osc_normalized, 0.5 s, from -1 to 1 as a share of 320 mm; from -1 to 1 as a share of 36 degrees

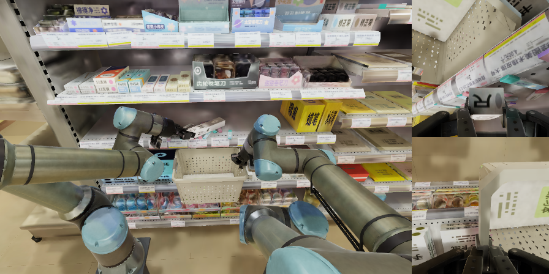R 300 -164 729, 40 11 -91, 0 99 12, 4. L 388 61 852, 51 -67 -54, 79 61 0, 37. Camera -329 15 1316, 83 -3 -56, -4 -100 -1

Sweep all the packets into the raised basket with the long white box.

[0.000, 0.088, 0.000, 0.000, 0.000, 0.000, 0.99, 0.025, 0.093, 0.000, -0.001, -0.002, 0.100, 1.00]
